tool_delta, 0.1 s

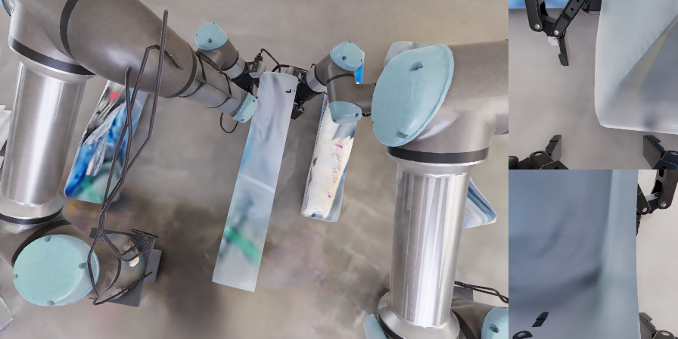R 93 908 498, -41 91 7, 17 0 98, 88. L -7 908 520, 40 91 -7, -19 1 -98, 87. Camera 937, -2 96 28, 100 2 0

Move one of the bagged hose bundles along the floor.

R503503507499501499500 L502499507500500500500
